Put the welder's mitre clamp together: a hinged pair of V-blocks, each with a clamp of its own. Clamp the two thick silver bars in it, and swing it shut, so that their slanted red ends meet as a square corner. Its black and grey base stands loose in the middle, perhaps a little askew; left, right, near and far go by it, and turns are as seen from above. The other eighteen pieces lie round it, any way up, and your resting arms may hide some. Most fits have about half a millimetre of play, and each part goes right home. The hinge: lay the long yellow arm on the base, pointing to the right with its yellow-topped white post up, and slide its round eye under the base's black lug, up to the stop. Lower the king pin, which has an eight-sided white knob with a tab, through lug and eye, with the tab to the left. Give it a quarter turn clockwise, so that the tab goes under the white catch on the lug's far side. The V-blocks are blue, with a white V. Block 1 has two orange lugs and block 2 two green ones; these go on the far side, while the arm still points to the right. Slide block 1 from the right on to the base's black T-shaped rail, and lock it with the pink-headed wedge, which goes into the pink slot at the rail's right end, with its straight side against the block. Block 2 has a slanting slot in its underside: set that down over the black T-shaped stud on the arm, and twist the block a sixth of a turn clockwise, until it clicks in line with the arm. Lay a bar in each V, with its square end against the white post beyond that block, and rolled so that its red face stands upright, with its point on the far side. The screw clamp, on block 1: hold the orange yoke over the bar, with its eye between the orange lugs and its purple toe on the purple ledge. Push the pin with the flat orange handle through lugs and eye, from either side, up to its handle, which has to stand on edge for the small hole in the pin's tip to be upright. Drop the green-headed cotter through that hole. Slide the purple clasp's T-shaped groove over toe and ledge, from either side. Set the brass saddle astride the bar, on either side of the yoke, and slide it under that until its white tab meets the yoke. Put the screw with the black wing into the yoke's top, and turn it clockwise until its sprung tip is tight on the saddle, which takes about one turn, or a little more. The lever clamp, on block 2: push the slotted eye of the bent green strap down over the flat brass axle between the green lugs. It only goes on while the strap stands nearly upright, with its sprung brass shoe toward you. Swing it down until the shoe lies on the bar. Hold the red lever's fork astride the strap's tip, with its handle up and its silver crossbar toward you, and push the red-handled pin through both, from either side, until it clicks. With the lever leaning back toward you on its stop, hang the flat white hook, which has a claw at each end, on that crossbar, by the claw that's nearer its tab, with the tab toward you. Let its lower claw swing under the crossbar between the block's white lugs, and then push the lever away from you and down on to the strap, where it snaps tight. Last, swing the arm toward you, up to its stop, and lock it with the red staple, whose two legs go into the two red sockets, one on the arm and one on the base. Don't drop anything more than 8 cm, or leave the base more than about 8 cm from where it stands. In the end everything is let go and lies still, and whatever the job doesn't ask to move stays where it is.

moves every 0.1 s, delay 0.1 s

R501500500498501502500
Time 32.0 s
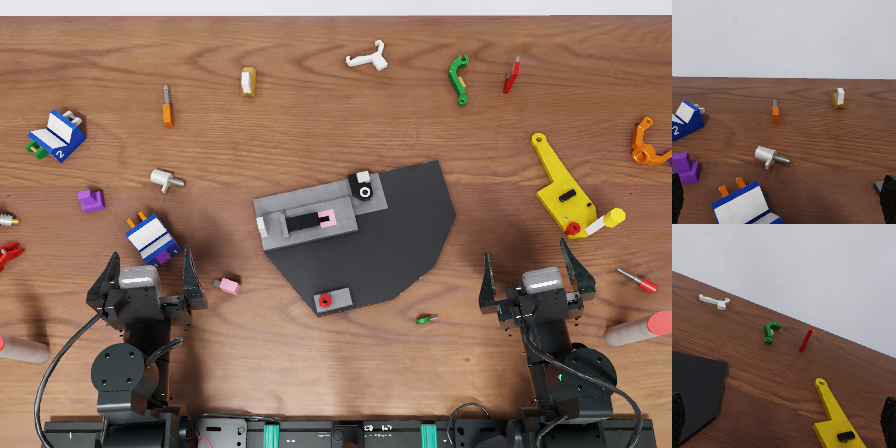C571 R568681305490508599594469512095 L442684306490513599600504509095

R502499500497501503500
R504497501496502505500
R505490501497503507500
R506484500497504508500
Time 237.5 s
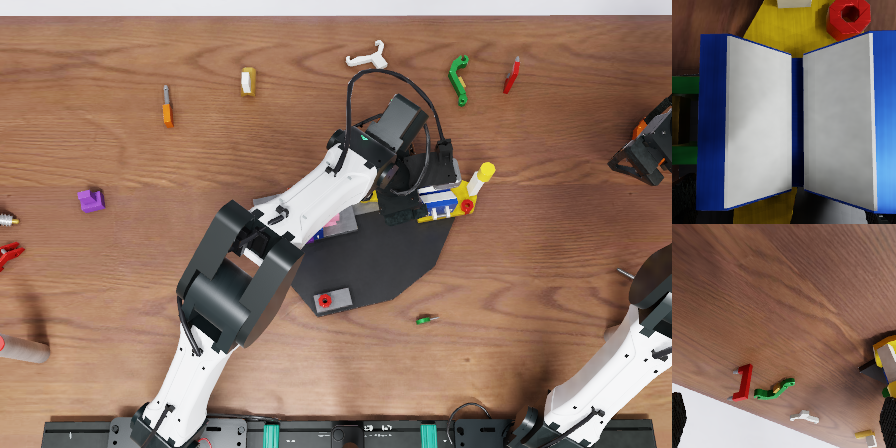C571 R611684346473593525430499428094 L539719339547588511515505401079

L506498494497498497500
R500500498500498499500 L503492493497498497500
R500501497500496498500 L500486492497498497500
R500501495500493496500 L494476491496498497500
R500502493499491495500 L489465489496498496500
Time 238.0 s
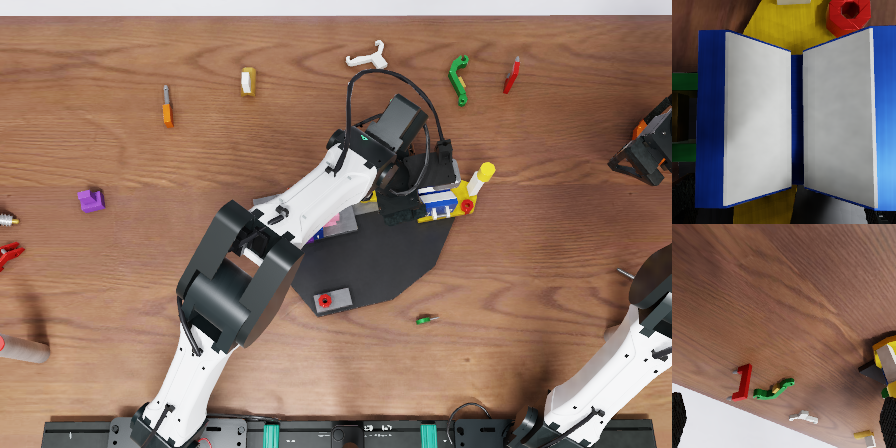C571 R611685346473593524432499427094 L537720339544589510515504401079

R500500492500490495500 L483456492496496489500
R499499491500489494500 L481448493496495483500
R498498492500490495500 L485453490495496482500
R499496491501489494500 L485459487493496480505
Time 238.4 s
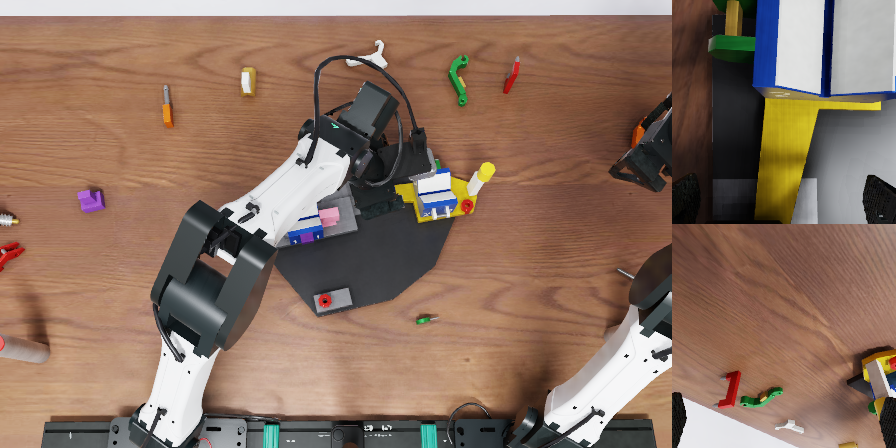C571 R612686344475594521438501422094 L525712342546588513522502403079

R499496490501487494500 L485463481491496478505
R499496490501487494500 L487464479491496478500
R499497490501486493500 L485459480492495476506
R499497488500484493500 L485457478493496475506
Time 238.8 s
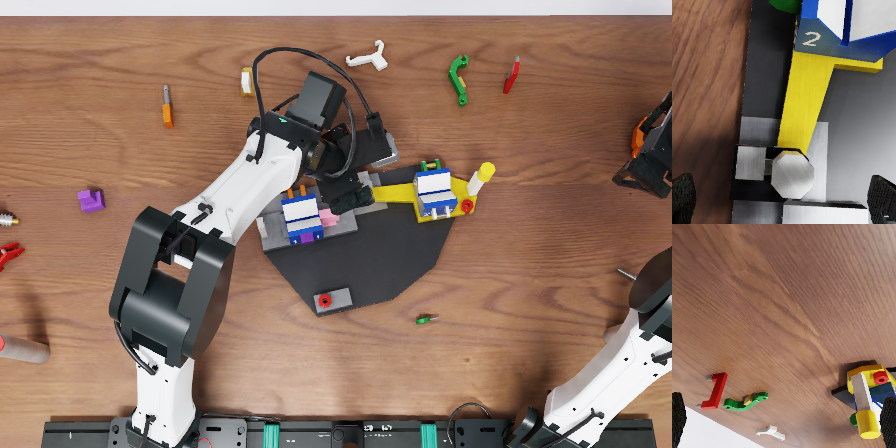C571 R612687341476595519447503415094 L514708342556582513529495404086

R499497489500485493500 L487459476492496476500
R499497488500482492500 L487460475493496475505
R499498486500480491500 L486460472493496474505
R498498487500481492500 L489463472493497476500
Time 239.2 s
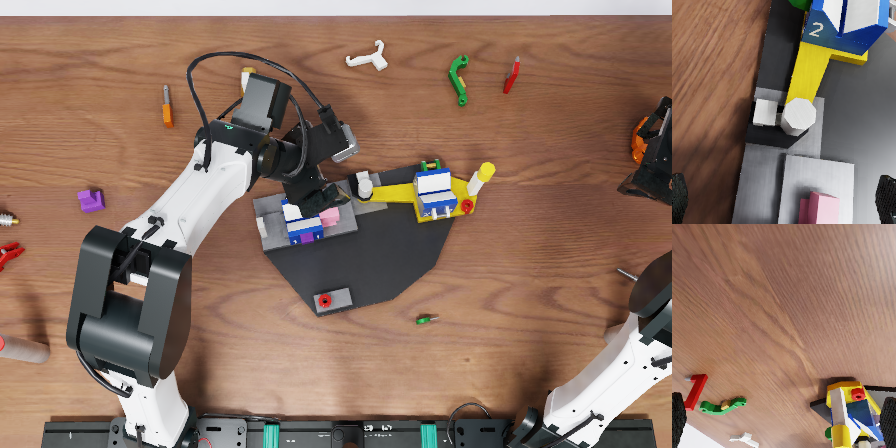C571 R612687338479597515460506409094 L503702339566573515535487407093

R498497485500478492500 L492462473494497476500
R497498484499475491500 L494463472495498476500
R497499482498472490500 L497466472494499478500
R497499482498471490500 L500468475495499480500
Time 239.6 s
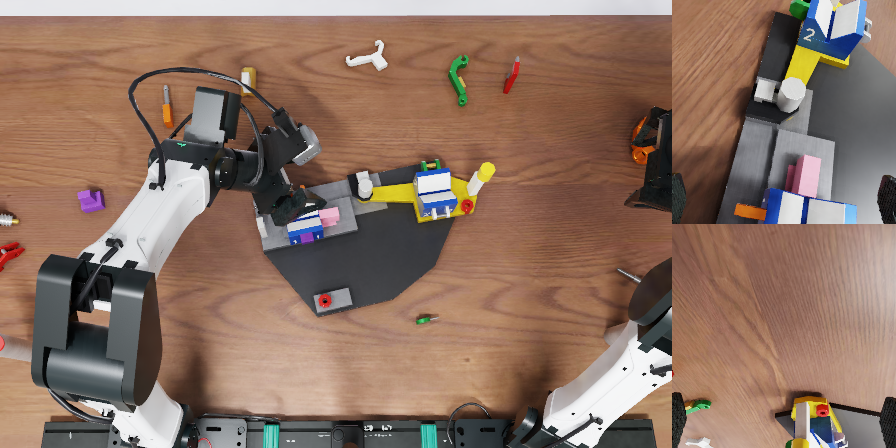C571 R612688334483598510480507402094 L494697336575564519539481410093

R498499481498470491500 L508473478496501484500
R499498480498470491500 L512477480496502486500
R499498480497470491495 L514479483496503488500
R499498481497469492495 L513480484496502489500
